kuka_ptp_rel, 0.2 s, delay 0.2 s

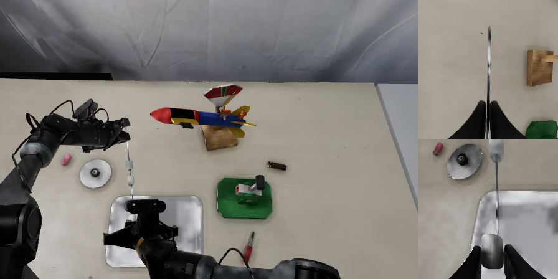R joints 77 107 -73 -42 33 103, 192 139 145, 52 41 -75, 19 -91 -37, 19. L joints 3 110 -74 -50 48 16, 436 190 139, 37 -54 -76, 15 -77 62, 1. Camera -4 -3 926, 48 -5 -88, -2 -100 4

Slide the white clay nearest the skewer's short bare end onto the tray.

R: PTP_REL {A1 -5.34, A2 -7.30, A3 2.56, A4 7.29, A5 1.16, A6 -11.49}
R: GRIP(17.6)
L: GRIP(0.0)
